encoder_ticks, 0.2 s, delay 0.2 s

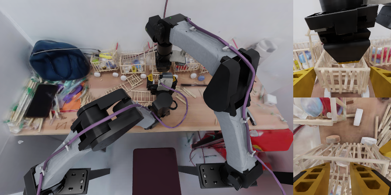R joints 28 141 134 -73 13 119, 472 -100 79, 25 -12 -96, -97 1 -26, 28. L joints -58 146 79 74 -56 6, 412 -86 73, 100 -3 6, -3 -100 -2, 81. Camera 48 9 540, 47 -4 -88, -3 -100 3
2369,3648,3568,1216,2197,3397,28,1391,3714,2948,2886,1411,2120,81

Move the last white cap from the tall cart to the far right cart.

2364,3660,3561,1228,2199,3394,28,1391,3714,2948,2886,1411,2120,77
